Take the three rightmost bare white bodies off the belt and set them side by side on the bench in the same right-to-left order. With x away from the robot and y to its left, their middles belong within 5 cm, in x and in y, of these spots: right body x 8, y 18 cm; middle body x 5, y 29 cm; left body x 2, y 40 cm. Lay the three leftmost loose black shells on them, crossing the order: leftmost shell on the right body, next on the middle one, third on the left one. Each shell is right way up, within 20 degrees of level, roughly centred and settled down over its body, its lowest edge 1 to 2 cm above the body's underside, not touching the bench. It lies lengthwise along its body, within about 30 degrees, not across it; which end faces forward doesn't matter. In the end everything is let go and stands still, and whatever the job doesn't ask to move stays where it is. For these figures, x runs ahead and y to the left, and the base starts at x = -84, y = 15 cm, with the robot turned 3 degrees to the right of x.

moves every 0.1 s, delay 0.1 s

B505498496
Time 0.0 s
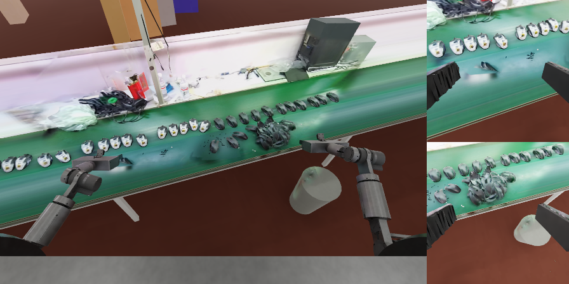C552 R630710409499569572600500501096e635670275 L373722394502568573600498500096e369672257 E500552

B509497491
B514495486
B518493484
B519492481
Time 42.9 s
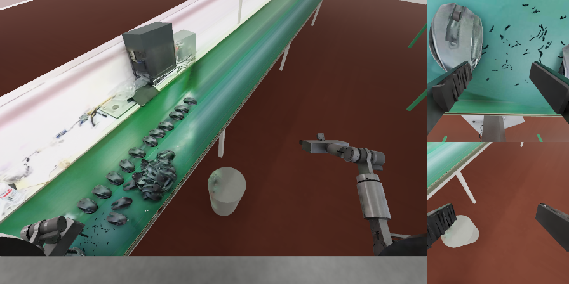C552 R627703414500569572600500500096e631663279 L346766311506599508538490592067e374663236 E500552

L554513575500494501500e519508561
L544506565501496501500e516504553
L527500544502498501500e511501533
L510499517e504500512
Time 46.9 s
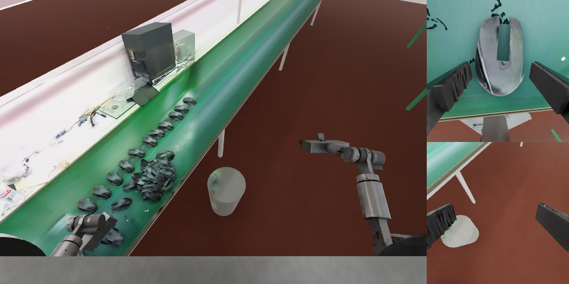C552 R627703414500569572600500500096e631663279 L371778319506599508554489583067e383665243 E500552

L500509501
L500503501500500500495
L500500500500500500495
L500500500500500500491
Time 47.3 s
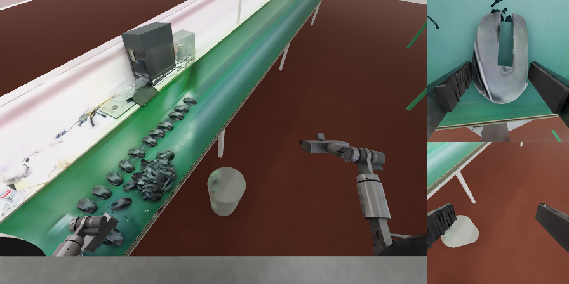C552 R627703414500569572600500500096e631663279 L371781319506599508554489583062e383665245 E500552

L500500500500500500491
L500500500500500500491
L500500500500500500491
L500500500500500500491
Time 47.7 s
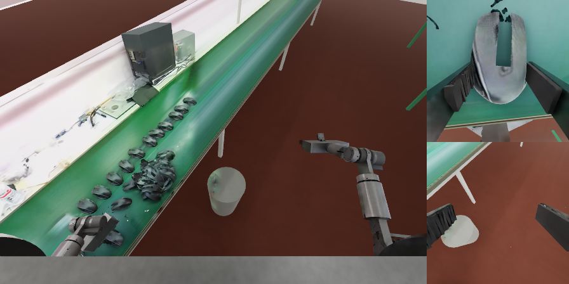C552 R627703414500569572600500500096e631663279 L371781319506599508554489583055e383665245 E500552

L500500500500500500495
L500500500500500500495
L500487500500500500495
L500475500500500500505
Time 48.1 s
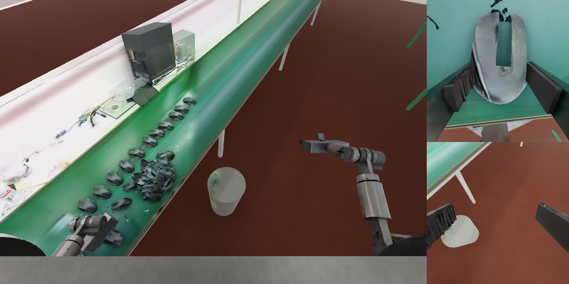C552 R627703414500569572600500500096e631663279 L371780319506599508554490583055e383665244 E500552

L492468491
L483464482
L477467475
L474471472
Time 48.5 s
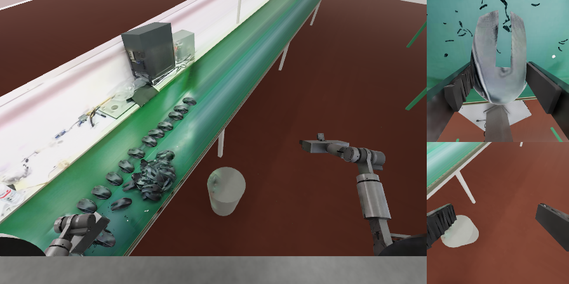C552 R627703414500569572600500500096e631663279 L366766314506599508554489583054e382663235 E500552

L478477477
L482482482
L491491490
L498499498
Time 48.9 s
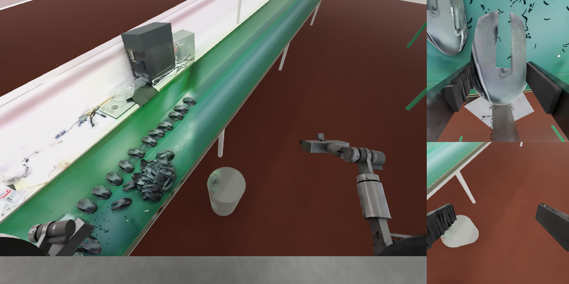C552 R627703414500569572600500500096e631663279 L357756305506599509554489583054e377660225 E500552

hold
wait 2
L492506489500501500500e494497494
L470519462499502499500e478490479
L443527433498501498500e461482465
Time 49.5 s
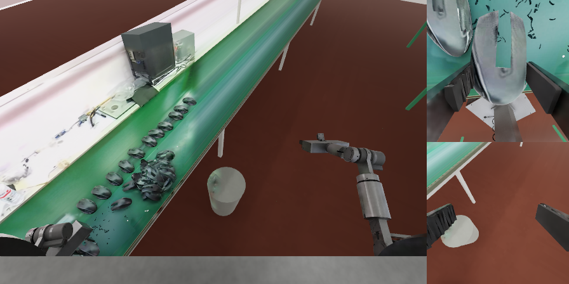C552 R627703414500569572600500500096e631663279 L353759301507599509555489583054e374658221 E500552

L425522421e454474460
L424511428500499502500e458473464
L446503452501499503500e474480477
L479500480e490492491
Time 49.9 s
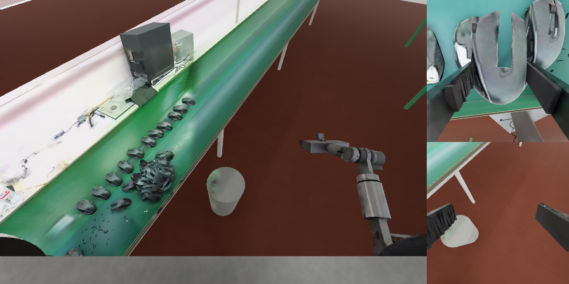C552 R627703414500569572600500500096e631663280 L323767270507599509555489583054e358649207 E500552

L497500496
hold
hold
hold
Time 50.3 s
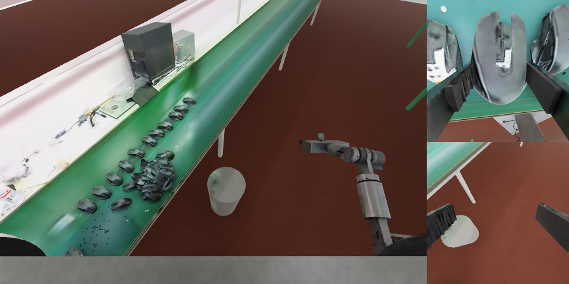C552 R627703414500569572600500500096e631663279 L322767269506599509555489583054e356648206 E500552

L500506500
L500512501500499500500
L500513502
L500509501500499500500
L500509501
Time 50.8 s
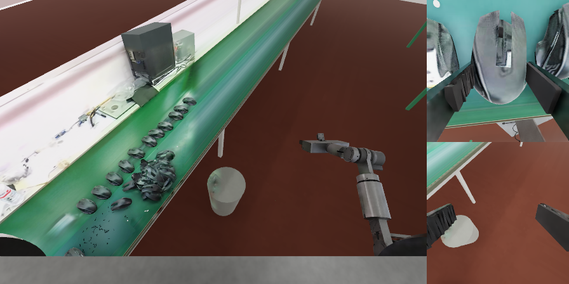C552 R627703414500569572600500500096e631663279 L322771269506599509554489584054e356649208 E500552

L500512501
L501513501
L501509501
L500503501500500500514
